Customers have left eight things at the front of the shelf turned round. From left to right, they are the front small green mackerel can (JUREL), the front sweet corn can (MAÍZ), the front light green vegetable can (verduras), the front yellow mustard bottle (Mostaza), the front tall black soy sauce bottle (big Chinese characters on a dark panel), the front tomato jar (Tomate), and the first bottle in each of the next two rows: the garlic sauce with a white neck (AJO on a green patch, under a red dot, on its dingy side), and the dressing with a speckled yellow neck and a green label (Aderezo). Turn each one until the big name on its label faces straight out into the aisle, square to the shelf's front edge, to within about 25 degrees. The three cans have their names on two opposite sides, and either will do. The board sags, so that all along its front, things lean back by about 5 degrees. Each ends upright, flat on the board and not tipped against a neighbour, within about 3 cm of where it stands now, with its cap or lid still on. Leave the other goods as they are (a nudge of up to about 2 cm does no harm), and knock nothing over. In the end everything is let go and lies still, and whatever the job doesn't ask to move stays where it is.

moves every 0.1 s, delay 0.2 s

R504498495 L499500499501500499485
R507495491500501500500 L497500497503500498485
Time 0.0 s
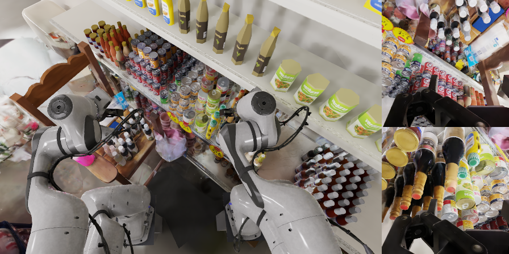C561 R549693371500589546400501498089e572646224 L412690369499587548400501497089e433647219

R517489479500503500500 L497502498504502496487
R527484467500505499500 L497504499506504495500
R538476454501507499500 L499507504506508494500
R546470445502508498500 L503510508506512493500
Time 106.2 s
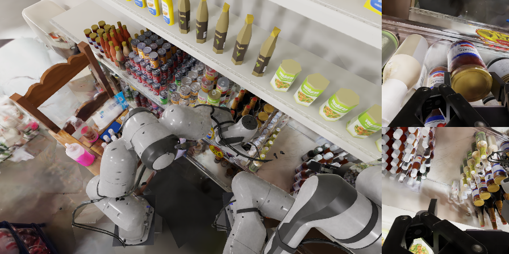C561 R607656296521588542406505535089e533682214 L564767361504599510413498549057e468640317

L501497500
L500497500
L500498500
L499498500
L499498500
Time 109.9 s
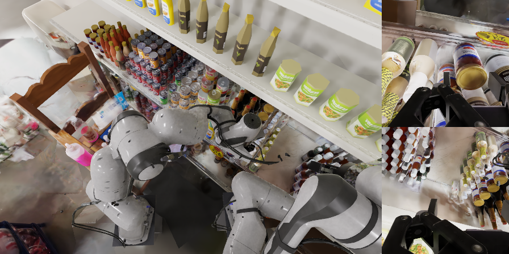C561 R607656296521588542406505535089e533682214 L565748353507599511417500556049e461632307

L534473487499524499500
L539496495498522499500
L541513501497520499500
L535525505497515499500
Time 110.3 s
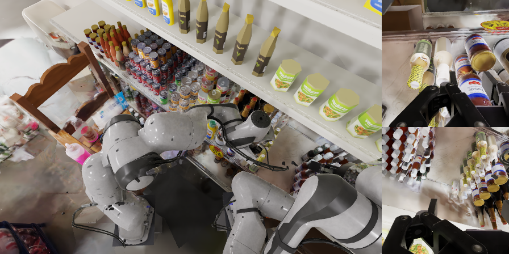C561 R607656296521588542406505535089e533682214 L572735347512599511432500574042e460629303

L530529507497511500500
L522523507498507500500
L517515506499504499500
L512509505
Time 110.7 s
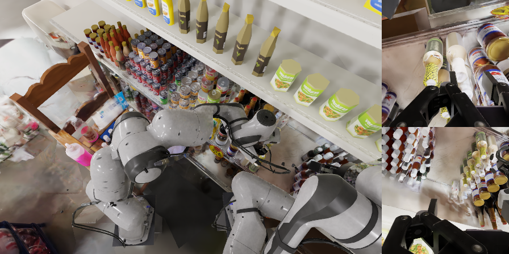C561 R607656296521588542406505535089e533682214 L579740348513599506442503581042e463633308

L509505504
L508504504
L507505504
L506505503
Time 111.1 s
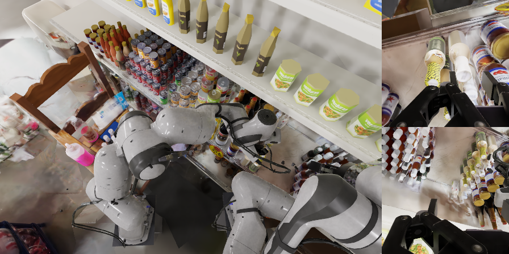C561 R607656296521588542406505535089e533682214 L581741348514599506443503582042e465635310

L505505502
L503503502
L501501501
hold
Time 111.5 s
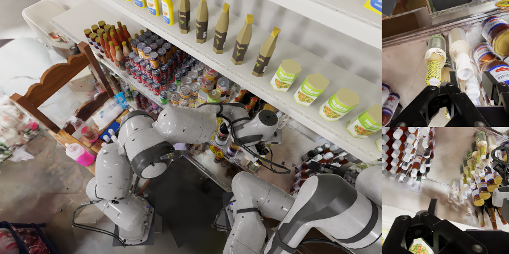C561 R607656296521588542406505535089e533682214 L582742349514599506445503583042e466636311

L499498500
L498498500
L498499500
L498499500
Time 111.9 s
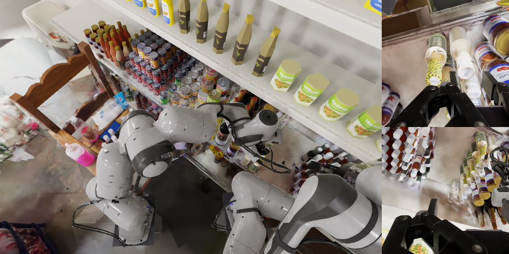C561 R607656296521588542406505535089e533682214 L583742349515599506444503583042e466636312

L498500500
L498500499
L498500499
L498500499
L499502500
L499505500
L501512501
L502518501
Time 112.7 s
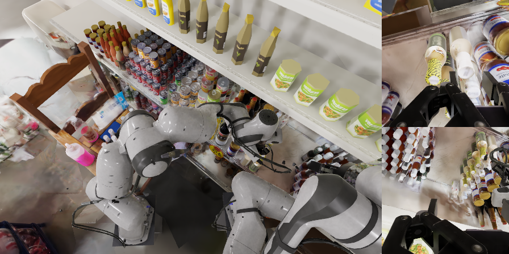C561 R607656296521588542406505535089e533682214 L583742349514599506444503583042e467636312

L504524502
L506528502
L506528503
L507527503
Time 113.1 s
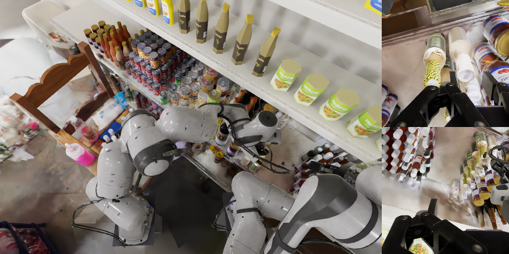C561 R607656296521588542406505535089e533682214 L583747349514599506444503583042e468638314

L507522502
L507518502
L507512502
L506509502
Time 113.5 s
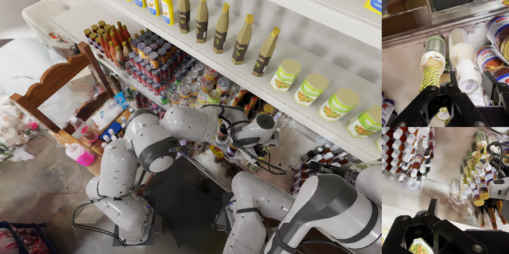C561 R607656296521588542406505535089e533682214 L583753350514599505444504583042e470640316

L506506502
L506504503
L506503503501500500460
L505503503501500500460
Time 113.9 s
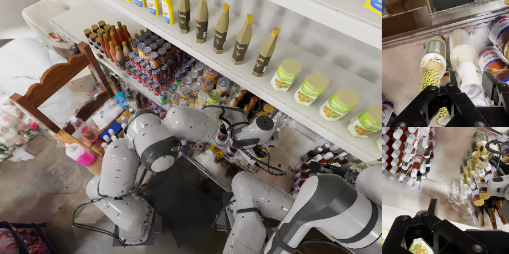C561 R607656296521588542406505535089e533682214 L583754350514599505444504583042e470641316

L505503502501500500460
L504502501501500500470
L499500499500500500471
L495498497500500500471
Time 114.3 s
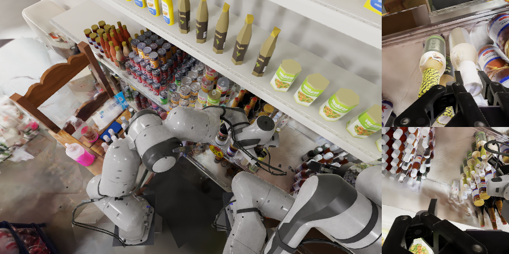C561 R607656296521588542406505535089e533682214 L585755350514599506444503583029e471641316

L491495496500498500471
L488492495500497500490
L485490493500490501490
L481487491501484502490
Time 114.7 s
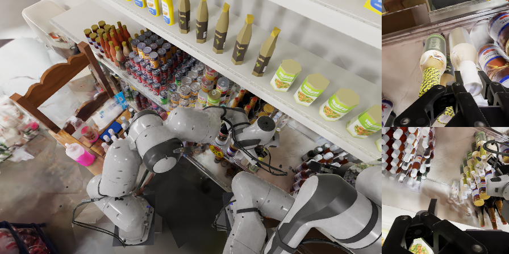C561 R607656296521588542406505535089e533682214 L585755350514599507442503581029e472641315

L479486490502474503490
L478485489503466504490
L479486491504460505490
L481486493505457506490
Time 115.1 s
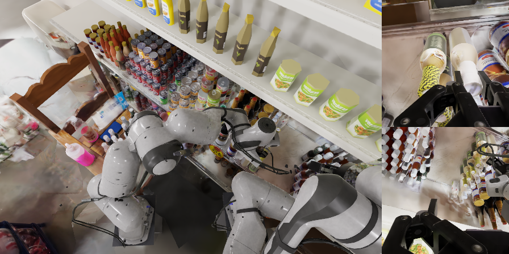C561 R607656296521588542406505535089e533682214 L583754349512599509426502567029e472640313

L483486496505455506490
L485487498504454506490
L488487500504455505490
L491488502504456505490
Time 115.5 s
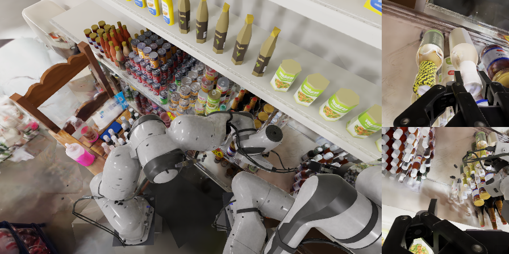C561 R607656296521588542406505535089e533682214 L580754346501599516404496528029e475640308

L495489503503459505490
L498491503503462504490
L502493503502468503490
L505495503501473503490
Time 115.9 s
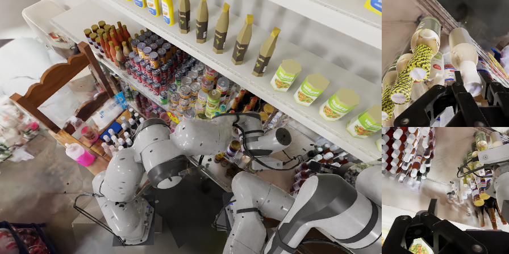C561 R607656296521588542406505535089e533682214 L578753347489598518401492486029e478641306

L507496503499480502490
L508496503498485502490
L507495502497490501490
L506494501497494501490
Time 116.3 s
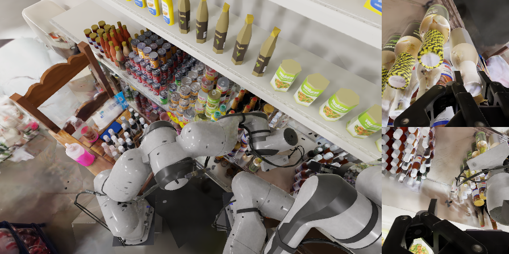C561 R607656296521588542406505535089e533682214 L580754348484597519407491464029e482645306

L503493499497496501490
L501493497497497501490
L499492496497498501490
L498492495497498501490
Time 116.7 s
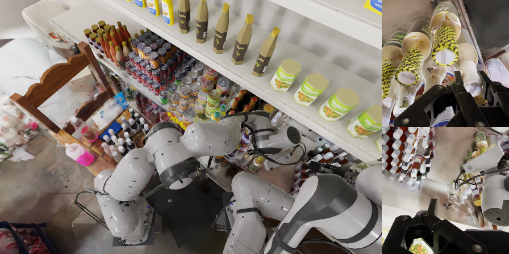C561 R607656296521588542406505535089e533682214 L582754349483597518409492460029e485647306

L497492496497499501490
L496492496497499501490
L497492497497499501490
L498493498
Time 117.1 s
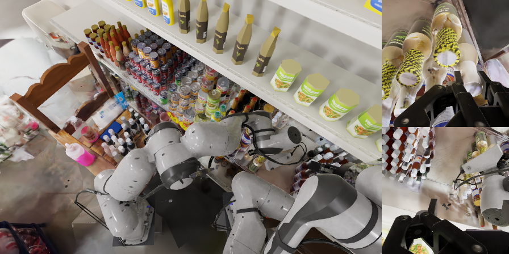C561 R607656296521588542406505535089e533682214 L582754349482597517409491459029e485648306

L498495499
L498497500
L498498500
L498499500
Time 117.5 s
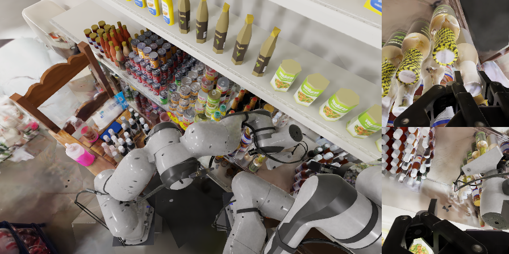C561 R607656296521588542406505535089e533682214 L582753348482597515410490459029e485648306

L498498500
L498498501
L498499501
L498499500
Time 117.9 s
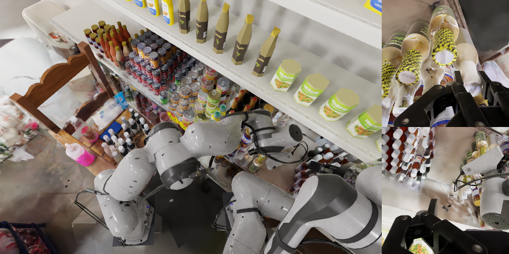C561 R607656296521588542406505535089e533682214 L582753348482597515409489459029e485648306

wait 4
L499502499
L499503499
L500505499
L501506500
L502507500
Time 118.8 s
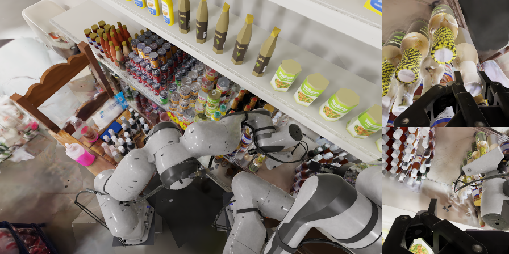C561 R607656296521588542406505535089e533682214 L582753348481597515409489459029e485648306

L503507501
L504506501500500499523
L504505502500500499523
L505505502500500499523
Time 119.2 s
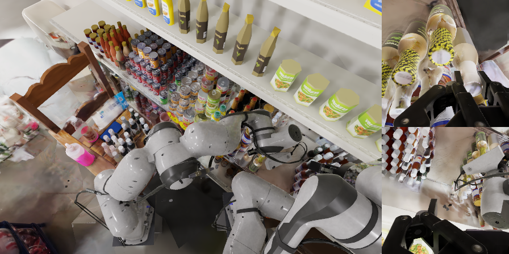C561 R607656296521588542406505535089e533682214 L581753348481597515409488459029e485648306

L505505501500500499516
L505503501500500499508
L505500500
L506493499
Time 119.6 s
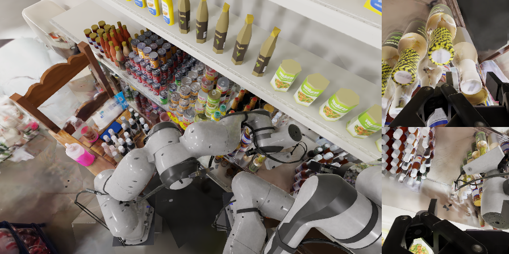C561 R607656296521588542406505535089e533682214 L581753348481597515409488459052e485647306

L507487497
L507479496502501498500
L506474494502502498500
L504472493503510497500
